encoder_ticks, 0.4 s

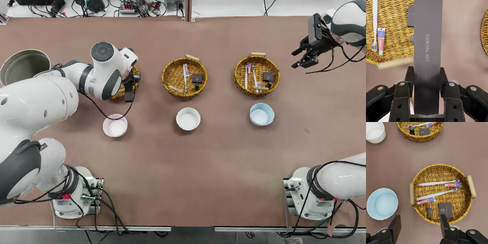R joints 17 -11 -17 -136 27 127 -96, 484 -439 271, 6 41 -91, 99 -16 0, 60. L joints 45 -19 -81 -148 -20 154 -25, 434 289 165, 25 2 -97, 8 -100 0, 35. Camera -93 26 1054, 35 1 -94, 0 -100 -1
2247,1925,1850,501,2352,3487,954,60,2558,1833,1129,369,1824,3804,1765,35

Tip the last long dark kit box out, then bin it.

2247,1925,1850,501,2352,3487,954,60,2704,1974,1158,386,1974,3776,1864,0
